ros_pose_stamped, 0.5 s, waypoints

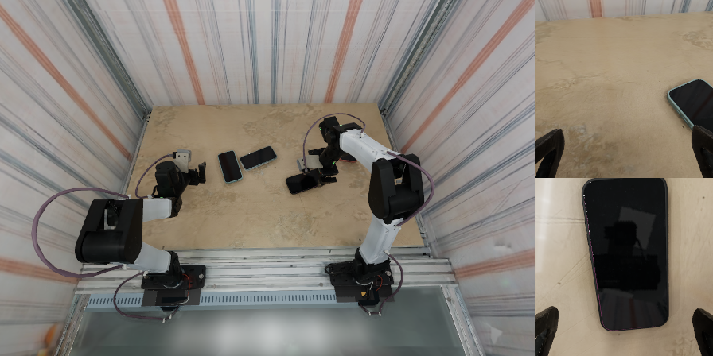R 348 -188 68, 2 23 -97, 97 23 7, 93. L 389 281 86, 90 -12 -42, -12 -99 2, 93. Camera -114 -2 849, 50 0 -87, -1 -100 0
right_pose: {position: {x: 0.3479, y: -0.1876, z: 0.0683}, orientation: {x: -0.614, y: -0.780, z: -0.098, w: 0.065}}
right_gripper: {position: 0.0932}
left_pose: {position: {x: 0.3887, y: 0.2809, z: 0.0860}, orientation: {x: 0.840, y: -0.046, z: 0.538, w: 0.043}}
left_gripper: {position: 0.0932}

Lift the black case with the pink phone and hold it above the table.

right_pose: {position: {x: 0.3309, y: -0.1806, z: 0.0689}, orientation: {x: -0.579, y: -0.805, z: -0.073, w: 0.107}}
